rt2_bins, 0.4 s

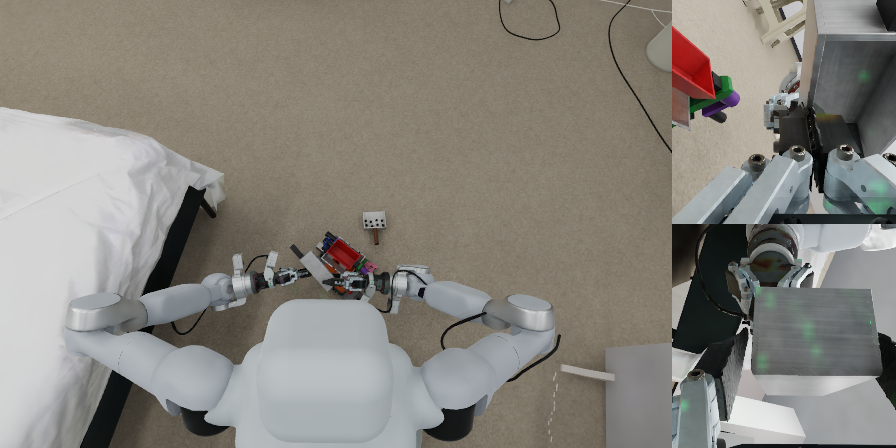R 295 23 321, 2 99 15, -40 -13 91, 68. L 325 49 310, 23 -97 -4, -40 -13 91, 3. Camera 43 -14 1495, 34 0 -94, 1 -100 0

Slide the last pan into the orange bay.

0 127 120 127 130 129 129 70 128 128 128 128 128 128 255
